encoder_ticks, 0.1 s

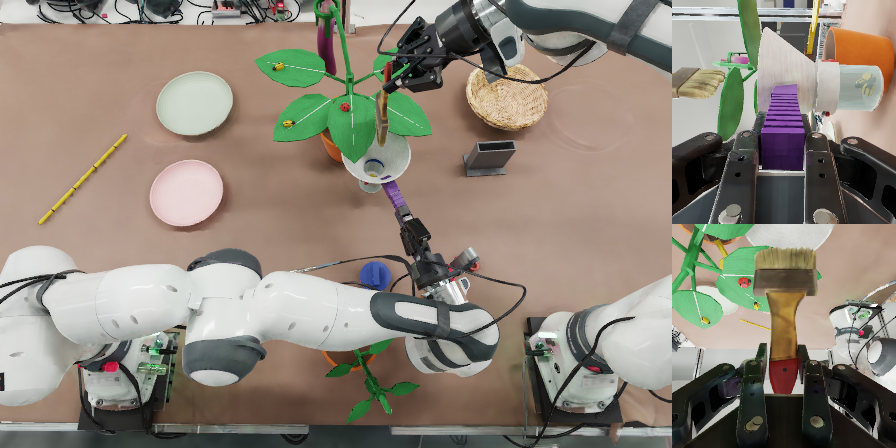R joints 36 -11 -1 -118 47 123 99, 407 -69 461, -9 72 -69, -99 -11 2, 30. L joints -84 71 -17 -54 93 62 -37, 256 -119 196, 93 36 5, 5 2 -100, 23. Camera -84 17 1053, 35 1 -94, 0 -100 -1
2457,1923,2035,708,2587,3450,3178,30,1091,2860,1850,1430,3102,2750,1623,23

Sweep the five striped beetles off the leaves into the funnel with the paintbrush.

2454,1895,2028,678,2594,3438,3149,0,1091,2860,1850,1430,3102,2750,1621,0
